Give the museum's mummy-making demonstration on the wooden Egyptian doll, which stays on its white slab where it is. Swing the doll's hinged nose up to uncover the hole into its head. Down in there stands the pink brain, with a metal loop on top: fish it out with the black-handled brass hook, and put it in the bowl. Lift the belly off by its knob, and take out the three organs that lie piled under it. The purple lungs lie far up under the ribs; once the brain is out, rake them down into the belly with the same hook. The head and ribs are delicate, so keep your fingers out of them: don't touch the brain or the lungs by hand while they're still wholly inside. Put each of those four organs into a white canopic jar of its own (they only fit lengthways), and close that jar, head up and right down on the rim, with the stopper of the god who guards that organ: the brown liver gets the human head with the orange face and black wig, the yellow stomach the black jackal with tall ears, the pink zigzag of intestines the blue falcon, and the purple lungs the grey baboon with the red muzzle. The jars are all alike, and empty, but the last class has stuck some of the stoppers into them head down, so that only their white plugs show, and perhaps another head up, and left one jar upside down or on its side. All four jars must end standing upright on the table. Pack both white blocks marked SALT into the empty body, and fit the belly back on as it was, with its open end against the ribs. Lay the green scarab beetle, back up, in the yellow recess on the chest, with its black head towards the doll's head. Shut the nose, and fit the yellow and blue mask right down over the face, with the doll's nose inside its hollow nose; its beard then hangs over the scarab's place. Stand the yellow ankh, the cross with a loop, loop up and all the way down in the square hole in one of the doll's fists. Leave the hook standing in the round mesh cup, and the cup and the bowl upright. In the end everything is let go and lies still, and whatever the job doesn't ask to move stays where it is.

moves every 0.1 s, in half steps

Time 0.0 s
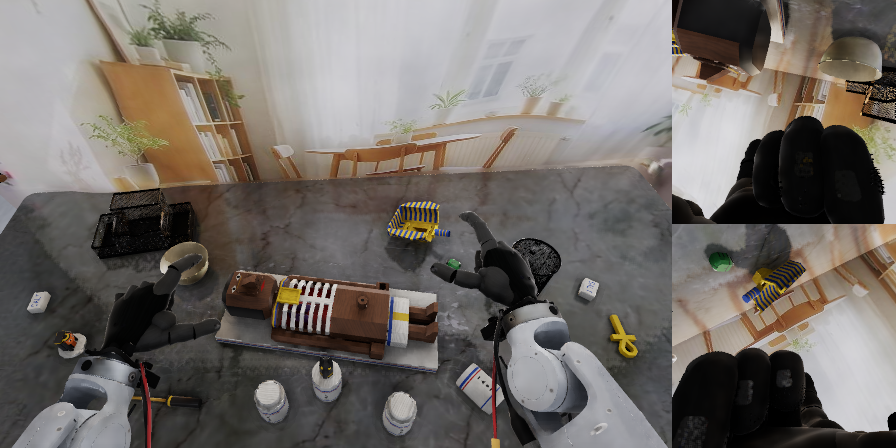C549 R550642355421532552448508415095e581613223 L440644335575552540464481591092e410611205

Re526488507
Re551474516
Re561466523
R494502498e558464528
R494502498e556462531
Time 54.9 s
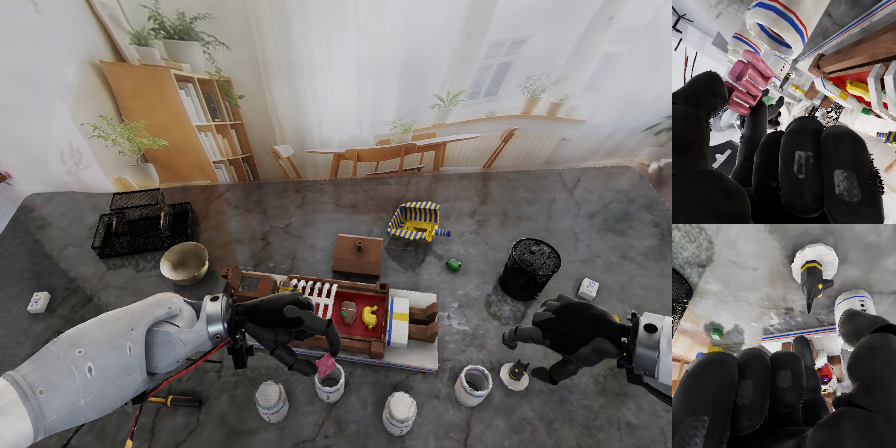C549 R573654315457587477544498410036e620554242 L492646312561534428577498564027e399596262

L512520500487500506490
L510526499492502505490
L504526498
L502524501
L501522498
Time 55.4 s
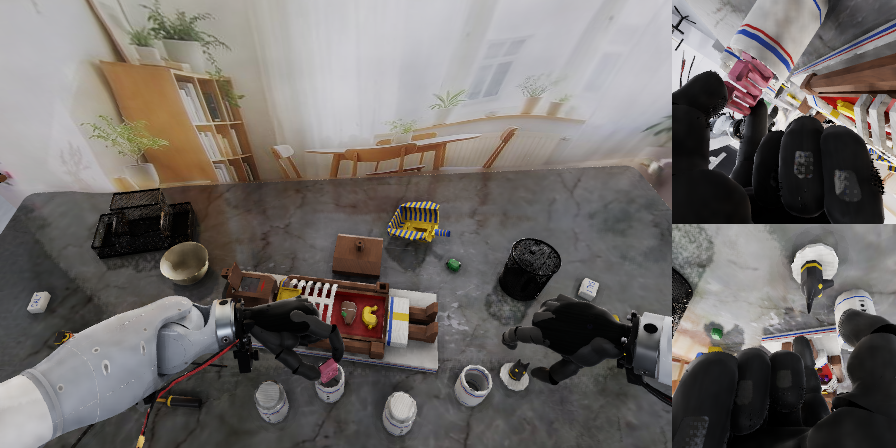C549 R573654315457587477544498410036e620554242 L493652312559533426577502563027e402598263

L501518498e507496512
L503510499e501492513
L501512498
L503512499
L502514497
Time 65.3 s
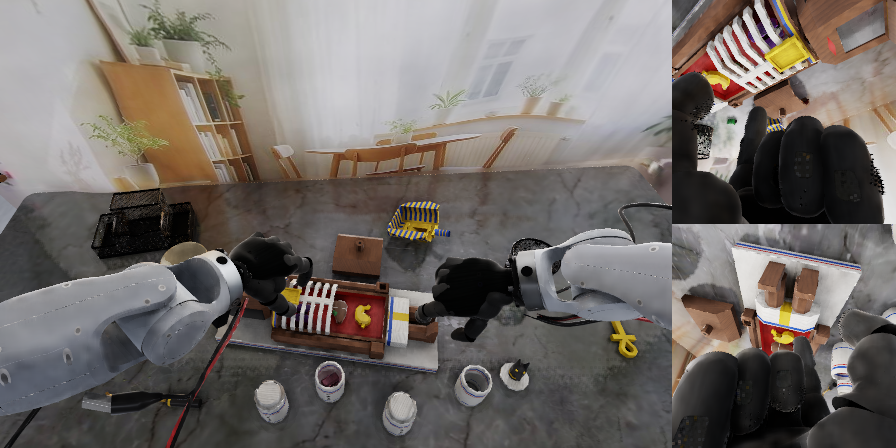C549 R539649328482595474580499440037e609555267 L478640336542589481524509597040e384578262

R441500526507478493500 L453478499504496493500
R437506528506476490500 L448474503505494492500
R439504525506476494500 L452476505507494493500
R442508524506478494500e455516545 L452476500507494493500
R443518525505478492500e448520545 L453476499505494492500
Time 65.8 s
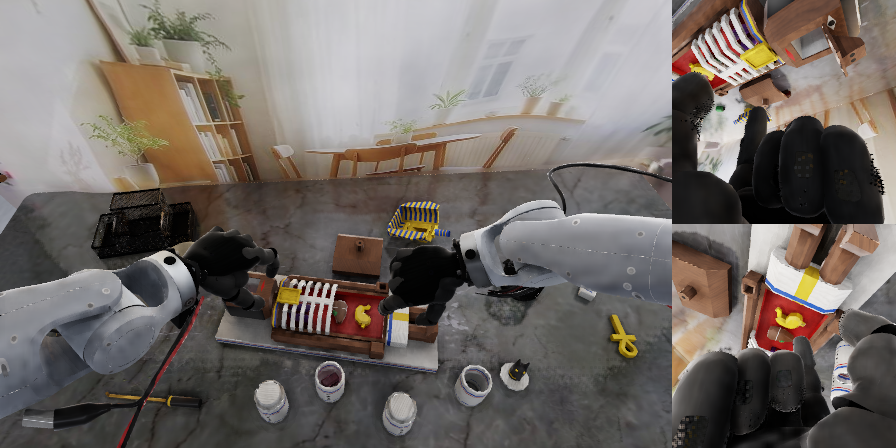C549 R525650334494597477590495457037e599556279 L466634336549586487520503598040e377573254

R441518522504478493500 L452478500504494493500
R464510512504488498500 L474486500
R474510512504490498500 L480488501502498497500
R474514512502488497500 L481488500
R470514509502490497500 L476488501504498498500
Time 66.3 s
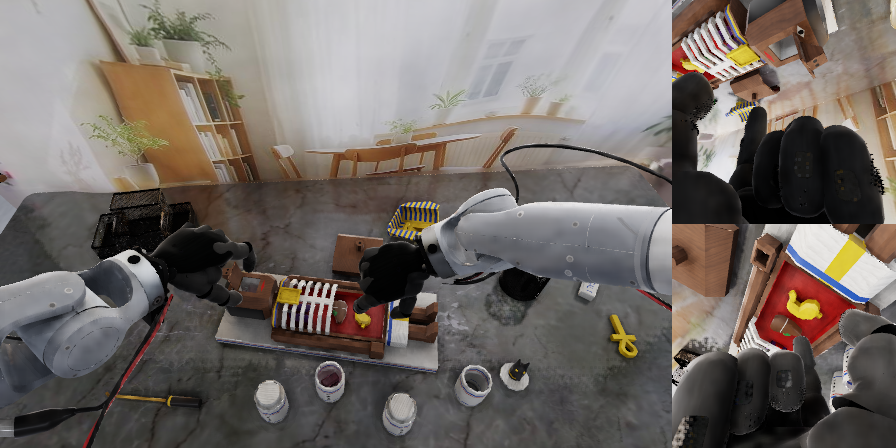C549 R516653337500598480595494468037e589559286 L459630336553584491517500599040e374569248

R477514507502492497500 L483490501504498498500
R482510505501492498500 L486492500502498497500
R485508505499494497500 L488492500
R488510504499496497500 L488494500
R486510503501494498500 L490492501502498497500
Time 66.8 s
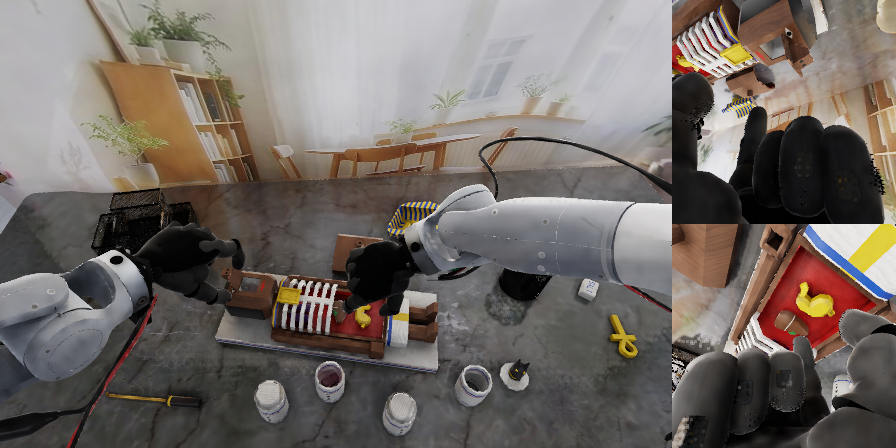C549 R512655339503598481596492474037e584561289 L455629336555583492516499599040e372567246

R487510501501494498500 L492492502
R490508501 L493494500
R496504500 L497496501
hold
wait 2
R499516497
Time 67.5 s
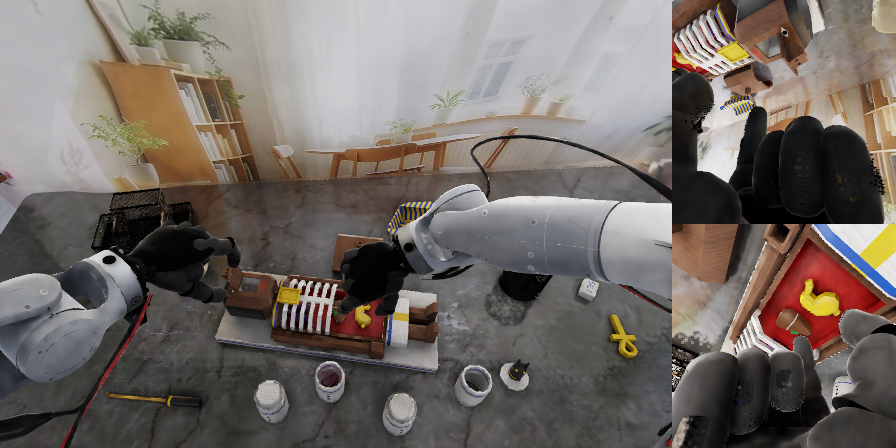C549 R510656340504598482597492475037e582562290 L454628336555583493515498599040e372566245

R498530496500498500500
R499536497
R499530497
R501524498
R501520498
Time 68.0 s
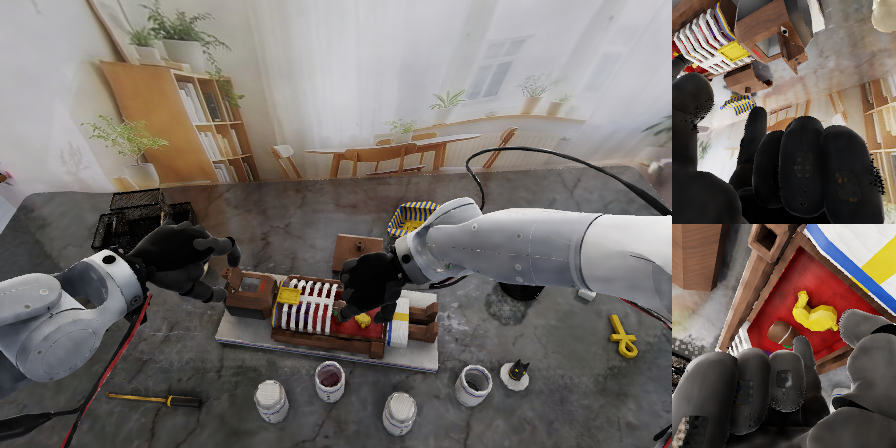C549 R510663339504598482597492476037e579565291 L454628336555583493515498599040e372566245

R500518500
R500512500
R498512499
R500512500
R501512498500500500490
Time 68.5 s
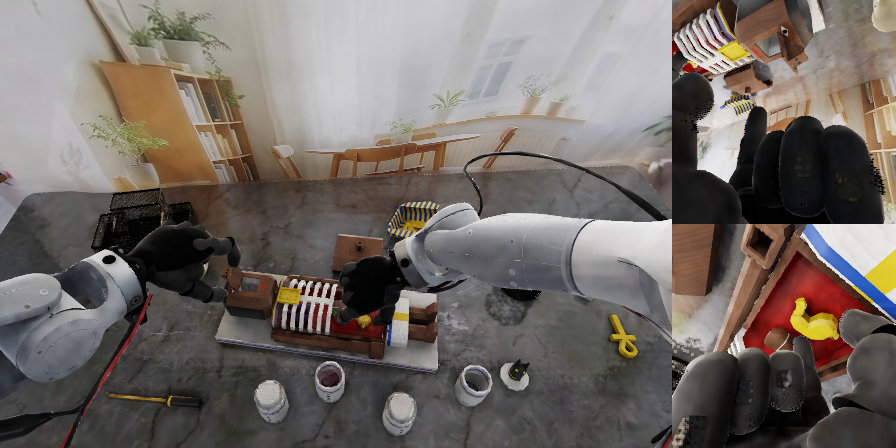C549 R510665340503598482597492476035e577567291 L454628336555583493515498599040e372566245

R502512497499500497490
R502510497499500497468
R500504500500498500472
R501502498500500500477
R501502498500500500477
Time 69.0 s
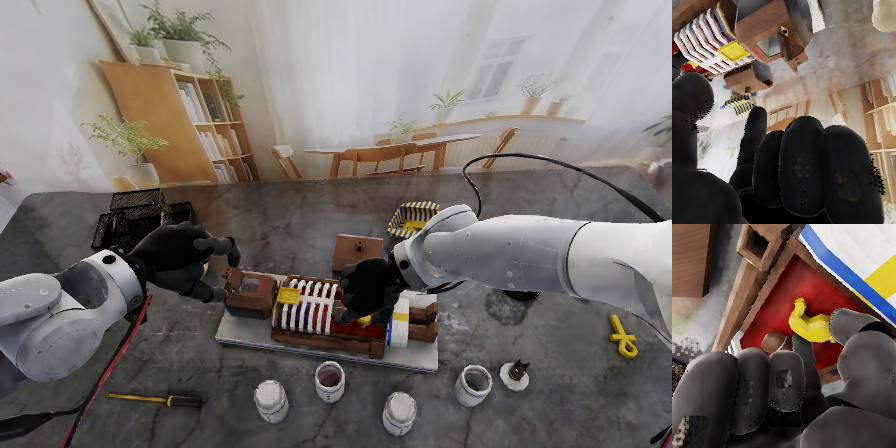C549 R510667339504598482597492476026e577567291 L454628336555583493515498599040e372566245

R501502498500500500477
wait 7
R503494499
R503484499
R500448500
R497416505
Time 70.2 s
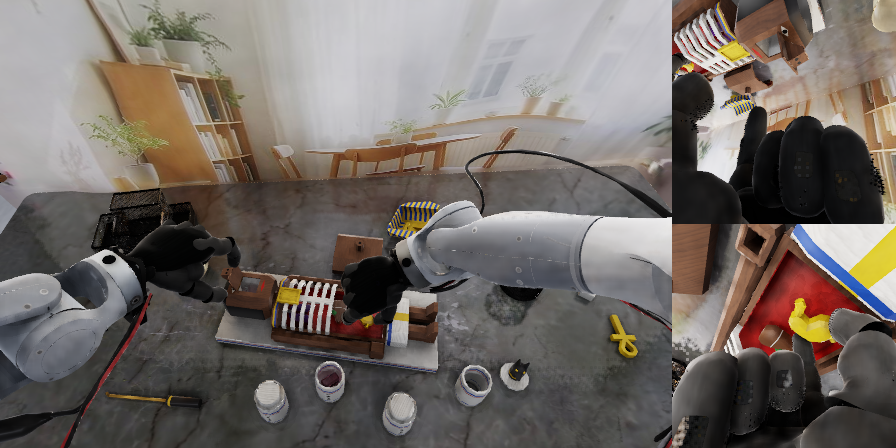C549 R511662338505598480597490476026e580565290 L454628336555583493515498599040e372566245

R501412513499508509490
R507426514496514514490
R522456514493522519490
R525474516492526523490
R530488512489528524490
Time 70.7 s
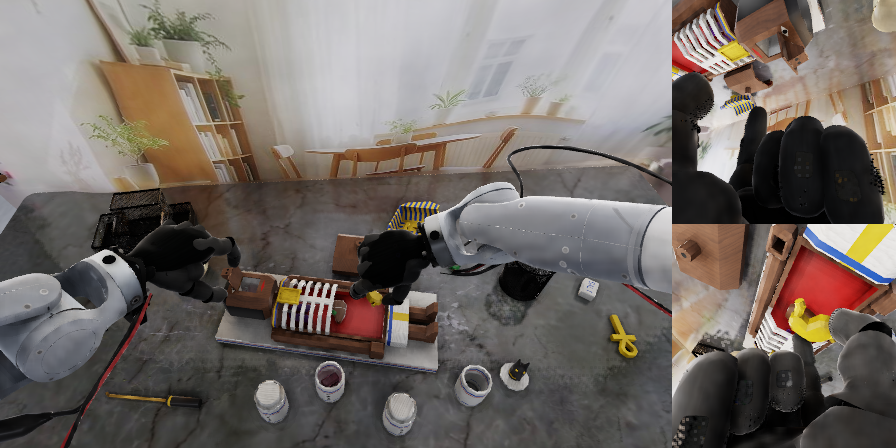C549 R515649341487596475592502460026e590561286 L454628336555583493515498599040e372566245

R530490512489528524490
R530488512489530524490
R531490508489530524490
R528492501489528524490
R528494497488528526490
